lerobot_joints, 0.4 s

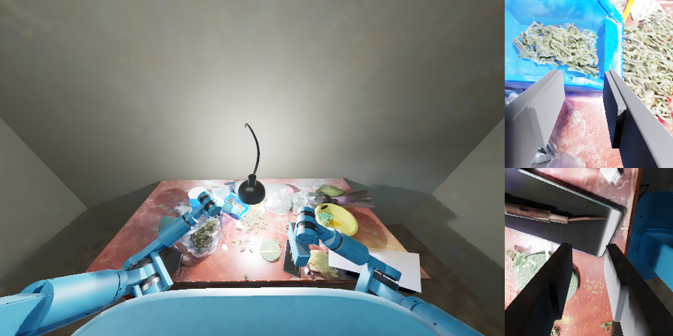R joints 135 -89 30 98 43 -116 -16, 370 -183 102, 1 -1 -100, -100 0 -1, 24. L joints -118 -95 137 -84 -7 74 -18, 637 123 115, 48 -29 -82, -52 -85 0, 29. Torso joints 291. Base. Camera 53 0 798, 83 0 -55, 0 -100 -1
{"right_j1.pos": 134.9, "right_j2.pos": -89.3, "right_j3.pos": 29.5, "right_j4.pos": 98.4, "right_j5.pos": 43.0, "right_j6.pos": -116.4, "right_j7.pos": -16.5, "right_grip.pos": 33, "left_j1.pos": -118.5, "left_j2.pos": -95.0, "left_j3.pos": 136.6, "left_j4.pos": -83.8, "left_j5.pos": -7.2, "left_j6.pos": 73.8, "left_j7.pos": -18.0, "left_grip.pos": 40, "t1.pos": 290.6, "forward.pos": 0.0, "left.pos": 0.0, "turn_left.pos": 0.0}

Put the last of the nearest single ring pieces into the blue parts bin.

{"right_j1.pos": 134.9, "right_j2.pos": -89.3, "right_j3.pos": 29.5, "right_j4.pos": 98.4, "right_j5.pos": 43.0, "right_j6.pos": -116.4, "right_j7.pos": -16.5, "right_grip.pos": 33, "left_j1.pos": -107.6, "left_j2.pos": -100.4, "left_j3.pos": 142.7, "left_j4.pos": -99.0, "left_j5.pos": 6.0, "left_j6.pos": 94.2, "left_j7.pos": -35.7, "left_grip.pos": 40, "t1.pos": 290.6, "forward.pos": 0.0, "left.pos": 0.0, "turn_left.pos": 0.1}
